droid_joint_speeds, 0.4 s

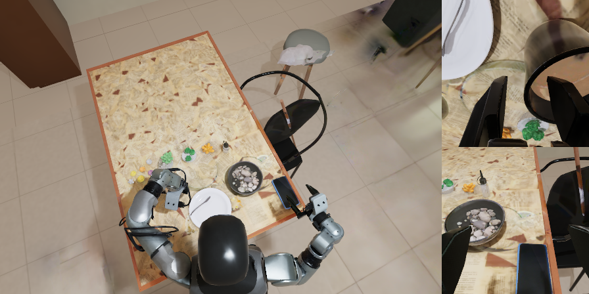R joints -9 -21 -57 -34 5 54 80, 243 -268 199, 86 42 -29, 42 -91 -7, 82. L joints -100 61 -94 21 48 -66 -30, 300 173 86, 11 -3 -99, 26 97 0, 35. Camera 17 18 1082, 43 -1 -90, -3 -100 0

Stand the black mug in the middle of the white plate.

[0.00, 0.00, 0.00, 0.00, 0.00, 0.00, 0.00, 0.00, 0.00, -0.01, 0.00, 0.02, 0.03, -0.02, 0.05, 1.00]
